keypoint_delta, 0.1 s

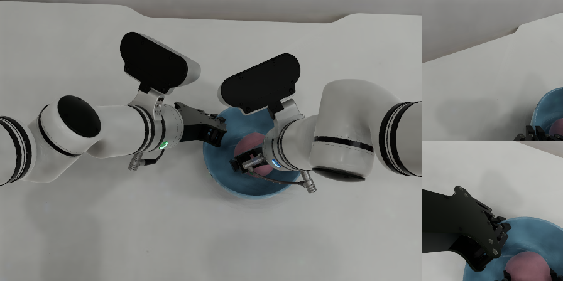R 68 782 327, -17 93 33, 89 -1 47, 48. L 7 770 372, 48 78 42, 79 -16 -60, 4. Camera 838, 0 91 41, 100 0 0

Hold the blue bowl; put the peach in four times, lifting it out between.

R498508499503499503493500497 L500500500496501503504499498
